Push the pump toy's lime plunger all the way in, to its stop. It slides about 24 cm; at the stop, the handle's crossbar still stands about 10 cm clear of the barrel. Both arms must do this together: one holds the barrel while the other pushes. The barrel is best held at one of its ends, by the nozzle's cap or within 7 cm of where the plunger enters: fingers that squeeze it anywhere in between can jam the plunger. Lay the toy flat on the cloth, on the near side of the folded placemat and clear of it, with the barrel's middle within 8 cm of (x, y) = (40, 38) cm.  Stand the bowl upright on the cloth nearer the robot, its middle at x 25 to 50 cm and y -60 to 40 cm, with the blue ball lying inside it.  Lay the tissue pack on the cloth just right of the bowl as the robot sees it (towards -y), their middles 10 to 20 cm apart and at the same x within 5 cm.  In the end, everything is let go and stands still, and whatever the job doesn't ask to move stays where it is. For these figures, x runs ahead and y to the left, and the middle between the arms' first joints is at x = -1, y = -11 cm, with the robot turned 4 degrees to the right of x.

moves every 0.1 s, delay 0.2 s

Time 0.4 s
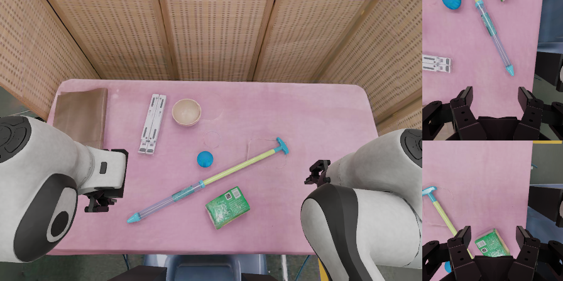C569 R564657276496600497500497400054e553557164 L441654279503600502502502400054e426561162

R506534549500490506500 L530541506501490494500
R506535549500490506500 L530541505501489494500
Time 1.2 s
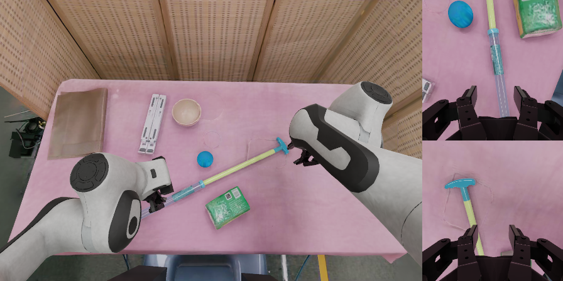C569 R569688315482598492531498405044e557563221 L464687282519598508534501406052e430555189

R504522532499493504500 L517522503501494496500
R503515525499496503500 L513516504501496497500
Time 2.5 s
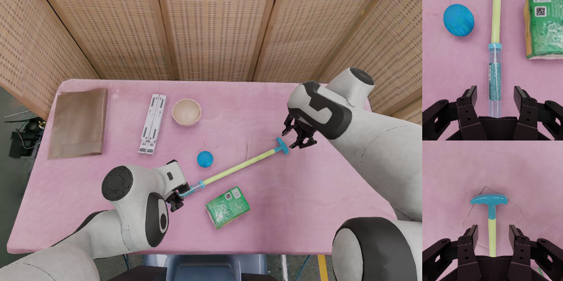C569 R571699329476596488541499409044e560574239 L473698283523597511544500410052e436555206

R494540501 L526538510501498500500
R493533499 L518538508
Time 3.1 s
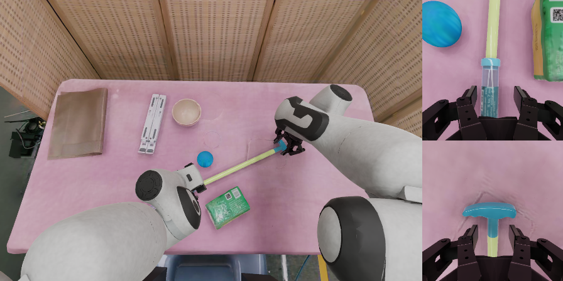C569 R568717328477596488543499410044e560582246 L483716287523597512546500411052e449564228

R500504501501500500460 L502505501500500500460
R501499501500500500460 L500500501500500500460
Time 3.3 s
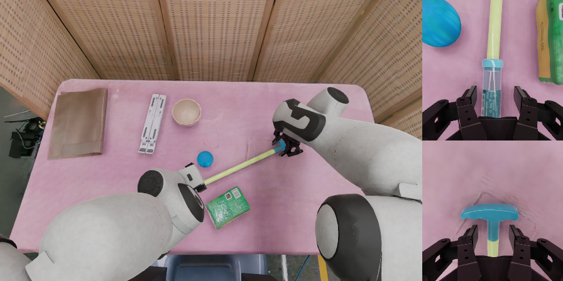C569 R568719328477597488543499410042e560582247 L484718287523597512546500411050e450565231

R500499500500500500469 L500500501500500500461
R500500500500500500478 L501500500500500500469
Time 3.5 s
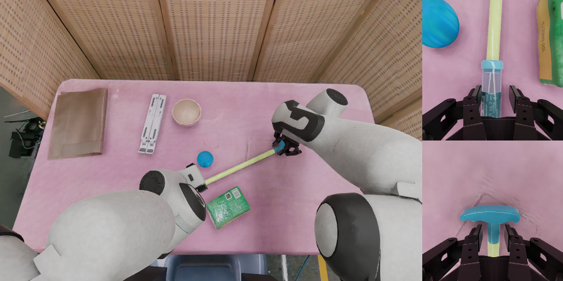C569 R568720328477597489543500410022e560583247 L484719287523597512546500411031e450566232

R500500500500500500483 L501501500500500500473
R500500500500500500483 L501500500500500500473
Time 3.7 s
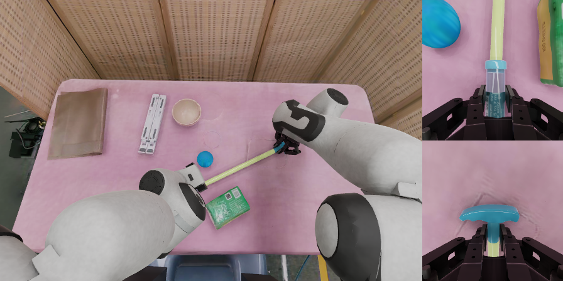C569 R568720328477597488543500410017e560583247 L484719288523597512546500411027e450566232

R500500500500500500483 L501500500500500500473
R500489500 L500489500
R500478500 L500478500
R500462499 L500462499
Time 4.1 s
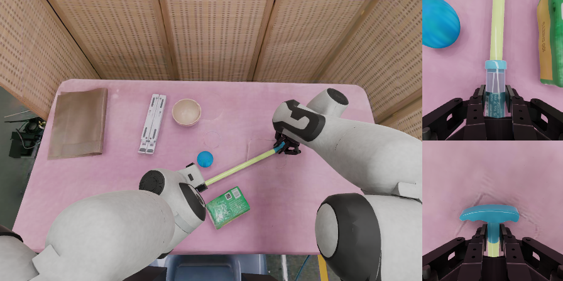C569 R568719328477597489543500410017e560582246 L484718288523597512546500411027e450565230

R500456497 L500455497
R499463498 L499462498
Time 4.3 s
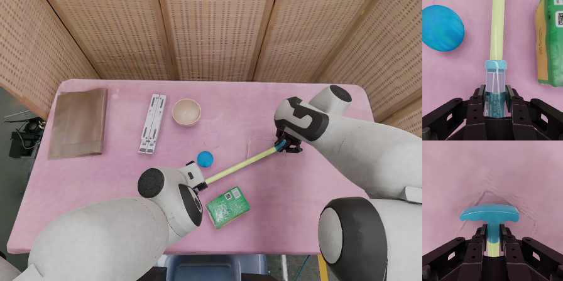C569 R568712329476597489543500410017e560579243 L484711288523596513546501411027e447561223

R499473498 L499472498
R499490499 L499489499
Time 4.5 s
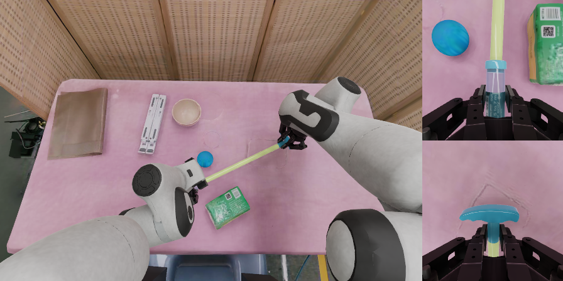C569 R568704328476597489543500410017e560576240 L484704288523596513546501411027e443558217

R500497499 L500497499
hold
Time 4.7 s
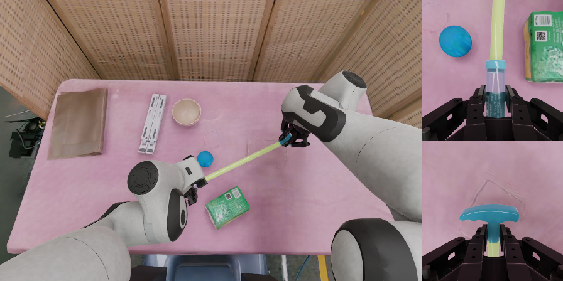C569 R568700328476596489543500410017e559574238 L484699288523596512546500411027e440556212

hold
hold
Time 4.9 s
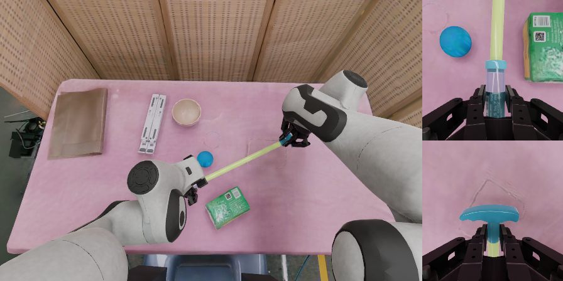C569 R568700328476596489543500410017e559573238 L484699287523597512546500411027e439556211

R490500495
R479500489
R463499481
R456498478 L502499501
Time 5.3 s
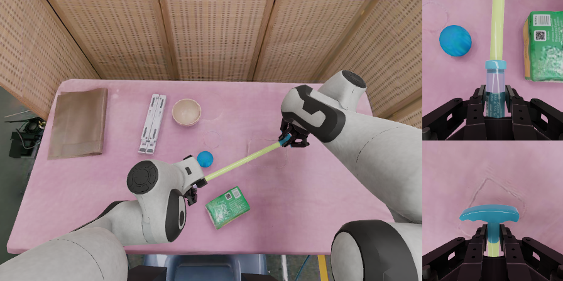C569 R564700327477597488543500410017e558572236 L484699287523597512546500411027e439556211

R454498477 L502499501
R455499477
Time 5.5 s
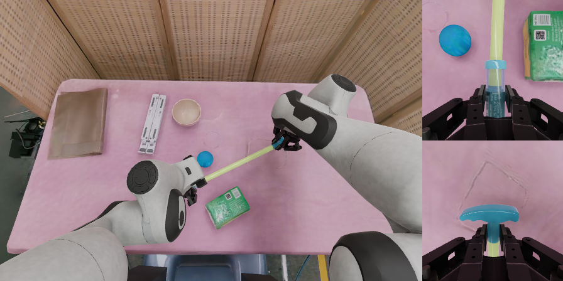C569 R555699322477597488543499410017e556570233 L484699287523597512546500411027e439556211

R454499477
R453499477
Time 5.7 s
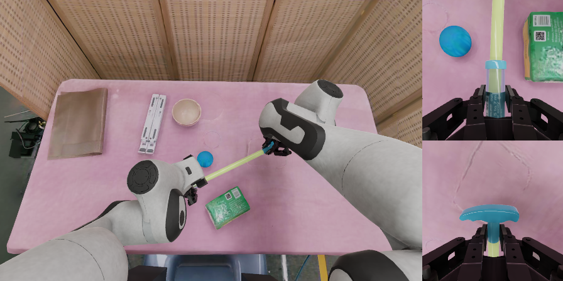C569 R549699319477597488543499410017e554568231 L484699287523597512546500411027e439556211

R454499477
R455499477
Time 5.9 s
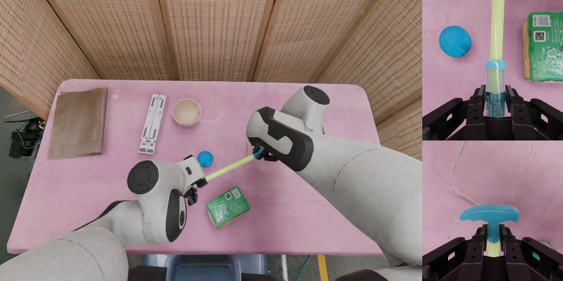C569 R539699314477597488543499410017e551566228 L484699287523597512546500411027e439556211

R458499478
R459499480
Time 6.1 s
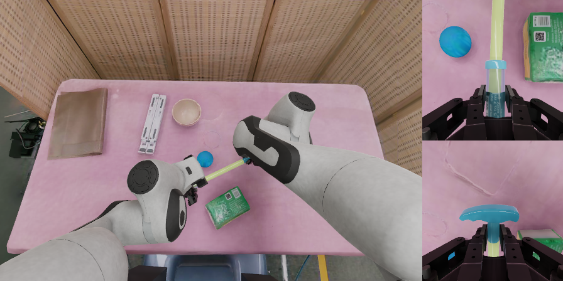C569 R528699309477597488543499410017e549564224 L484699287523597512546500411027e439556211

R470499485
R478499489
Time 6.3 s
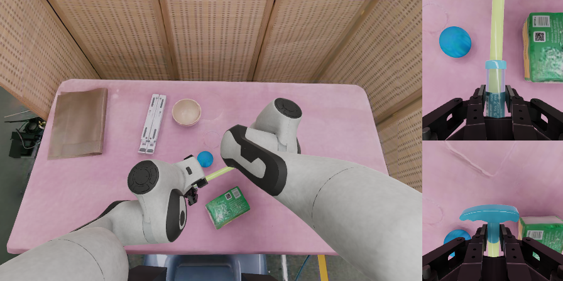C569 R521699306477597488543499410017e547563222 L484699287523597512546500411027e439556211

R484499492
R483499491
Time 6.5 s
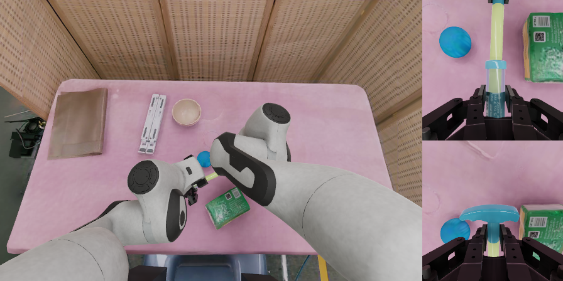C569 R516699303477597489543499410017e546563221 L484699288523597512546500411027e439556211

R488499494
R491498495 L502498501
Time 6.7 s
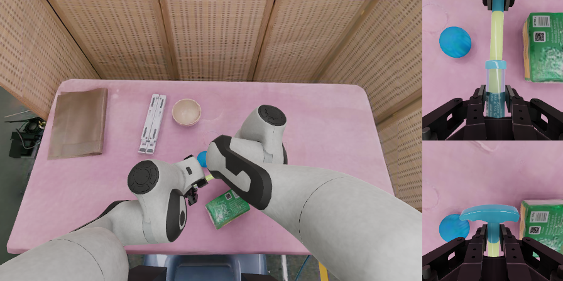C569 R513699302477597489543500410017e545562220 L484699287523597512546500411027e439556211

R493498496 L504498502
R493498496 L504498502
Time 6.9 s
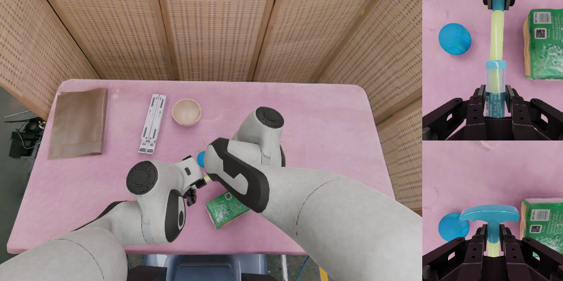C569 R513699302478597489543500410017e545562220 L483700287523597512546500411027e439556211

R492498496 L504498501
R492498496 L504498501
R493498496 L504498501
R493498496 L504498501
R495498497499499501525 L504498501
R497497498499499501525 L504498501
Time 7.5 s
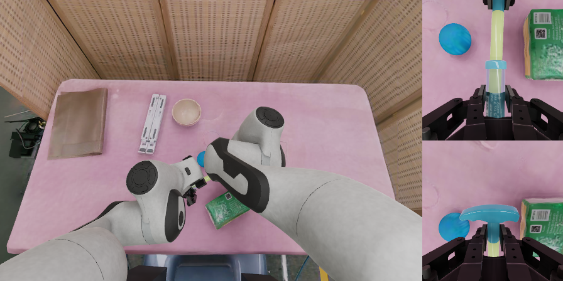C569 R513699302478597489543500410017e545562220 L483700287523597512546500411027e439556211

R499490499499499501525 L504498501
R504483503500500501517
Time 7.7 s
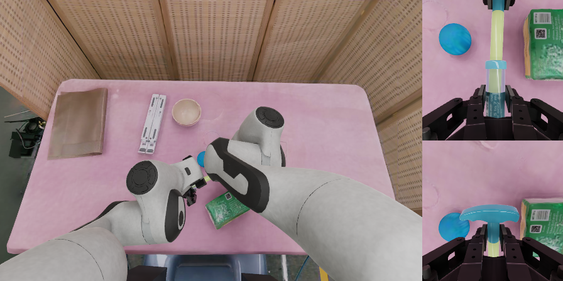C569 R512699301477597488543500410025e545562220 L484699288523597512546500411027e439556211

R507475503500500500508 L484501500499501500490
R508471502 L473500502500504500490
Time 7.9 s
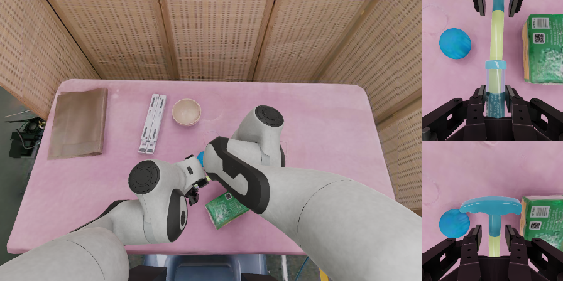C569 R512697301477597489543500410038e545562219 L485699287523596512546500411027e439556211

R506475502 L454498503500507500490
R506481501 L446498502500509500490
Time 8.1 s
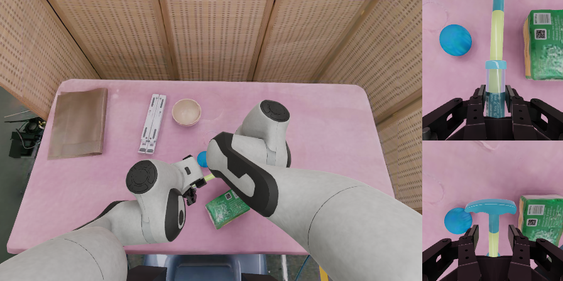C569 R513690302477597489543500410042e547560215 L479700288523597511544500410027e438556211

R504493501 L438498502500510500490
R502498500 L436499503500511500490
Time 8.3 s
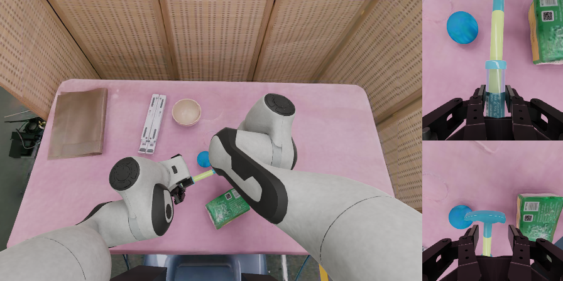C569 R514685303477597489543500410042e547559212 L468699289524597510538501407027e435556210

L436499502499511499490
L436499503499511499490
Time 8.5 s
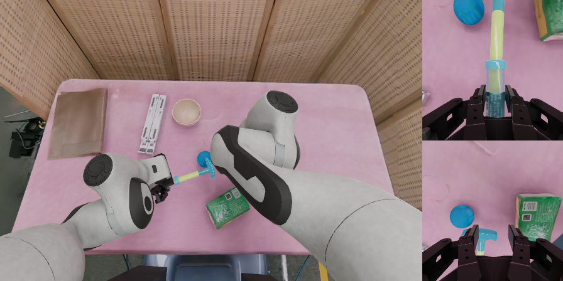C569 R515685303477597489543500410042e548559212 L455699290524597509530501405027e431555208

L436498504500511500490
L437498504500511500490
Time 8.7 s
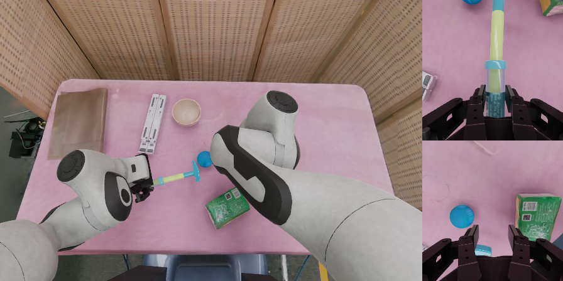C569 R515685303477597489543500410042e548559212 L441699290525597506523500403027e428555208

L437500503499510500490
L436500504499510500490
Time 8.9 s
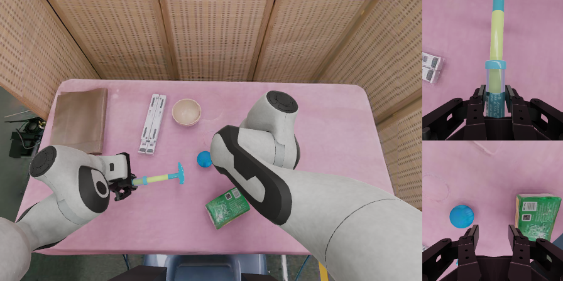C569 R515685303477597489543500410042e548559212 L428699291525597505515501401027e425555209

L443508504499510500490
L450515503499510499490
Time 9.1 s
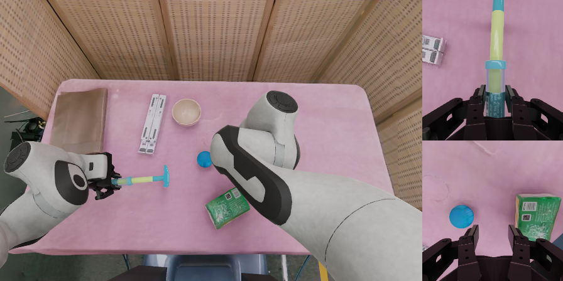C569 R515685303477597489543500410042e548559212 L414699292525597503508501400027e423556212

L472531503500506500490
L489540503
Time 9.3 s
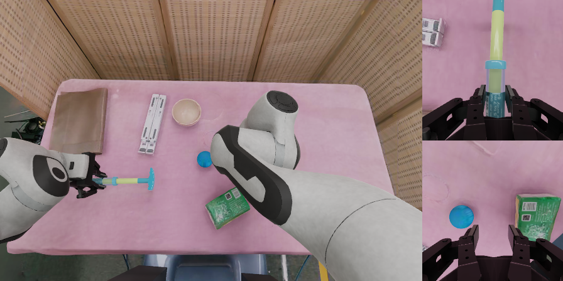C569 R515685303477597489543500410042e548559212 L403702292526597500500500400027e422558219

L502537501
L501527502
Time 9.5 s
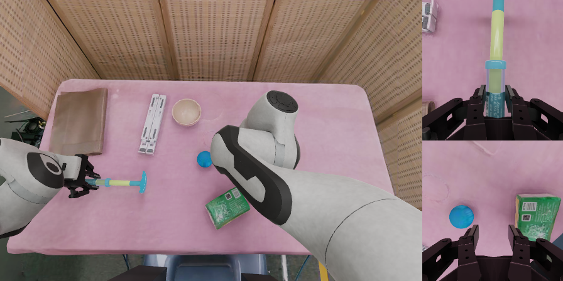C569 R515685303477597489543500410042e548559212 L400710293526597500499500400027e423561227

L498512503
L499509501
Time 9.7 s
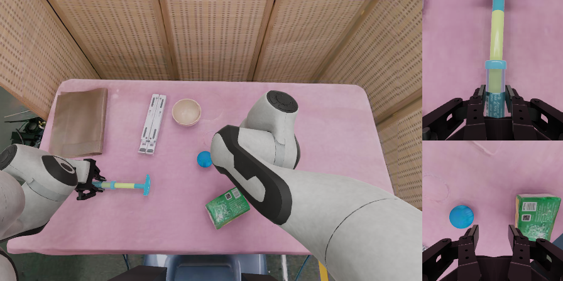C569 R515685303477597489543500410042e548559212 L401715293525597499499500400027e424563233

L500506500500500500525
L501503501500500500525
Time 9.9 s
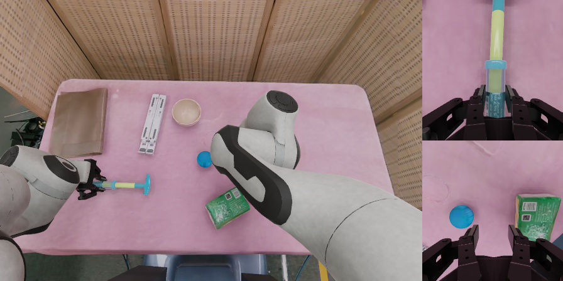C569 R515685303477597489543500410042e548559212 L400718293526597500499500400027e424565236

L500500501500500499525
L500500500500500499517
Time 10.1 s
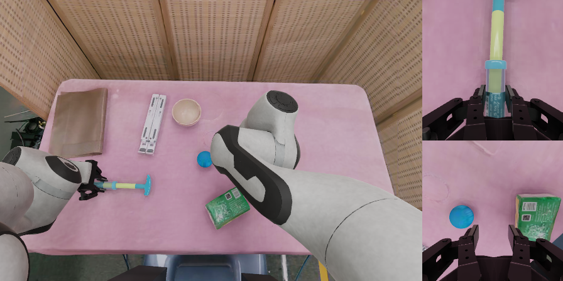C569 R515685303477597489543500410042e548559212 L400719293525597500499500400035e424565236

L500500500500500500509
hold
